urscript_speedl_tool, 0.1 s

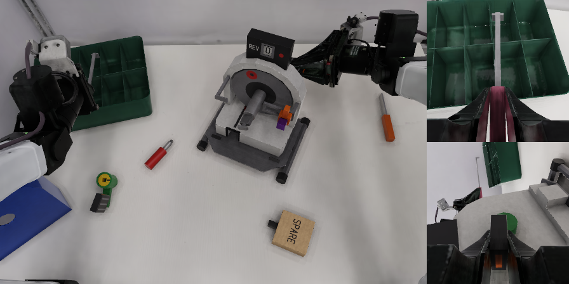R 149 523 487, -86 26 43, 23 97 -11, 16. L -313 535 456, -10 33 94, 99 -2 11, 16. Camera 703, -5 86 50, 100 5 0

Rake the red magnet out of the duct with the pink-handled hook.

speedl(in_tool([0.000, 0.000, 0.000, 0.00, 0.00, 0.00]), a=5) # right
rq_move(244) # right
speedl(in_tool([-0.027, 0.061, -0.055, -0.22, -0.05, 0.08]), a=5) # left
rq_move(255) # left
